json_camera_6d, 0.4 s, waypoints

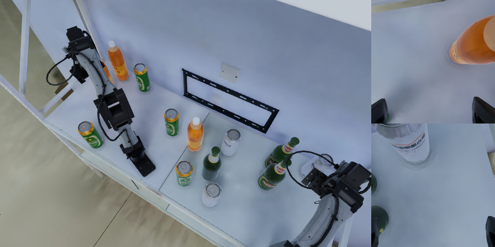R 486 229 833, 32 17 93, 70 62 -35, 95. L -415 -209 1001, -34 19 92, 64 -67 38, 74. Camera 1029, 0 -49 -87
{"right": {"position": [0.486, 0.229, 0.833], "rotation": [0.638, -0.766, -0.074, 0.702, 0.618, -0.353], "gripper": 0.095}, "left": {"position": [-0.415, -0.209, 1.001], "rotation": [-0.685, -0.721, -0.105, 0.642, -0.665, 0.380], "gripper": 0.074}}

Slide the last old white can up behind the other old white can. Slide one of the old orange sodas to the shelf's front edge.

{"right": {"position": [0.532, 0.143, 0.870], "rotation": [0.587, -0.796, -0.148, 0.720, 0.597, -0.353], "gripper": 0.097}, "left": {"position": [-0.394, -0.309, 1.016], "rotation": [-0.642, -0.746, -0.178, 0.666, -0.657, 0.354], "gripper": 0.072}}
